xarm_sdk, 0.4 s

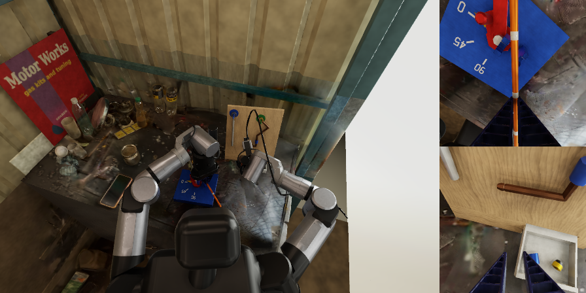R 563 -232 73, 68 -3 -73, 8 -99 11, 23. L 423 -17 123, 0 0 -100, 42 -91 0, 7. Camera -115 -40 1040, 63 -4 -78, -6 -100 0
right.set_servo_cartesian([563.0, -232.2, 73.0, 171.3, -42.2, 10.2])
right.set_gripper_position(187)
left.set_servo_cartesian([423.2, -17.5, 123.2, 179.9, 0.0, 25.0])
left.set_gripper_position(61)

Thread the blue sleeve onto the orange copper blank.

right.set_servo_cartesian([555.5, -251.5, 69.6, 172.5, -35.8, 11.6])
right.set_gripper_position(178)
left.set_servo_cartesian([423.0, -16.8, 121.5, 180.1, 0.0, 25.2])
left.set_gripper_position(0)
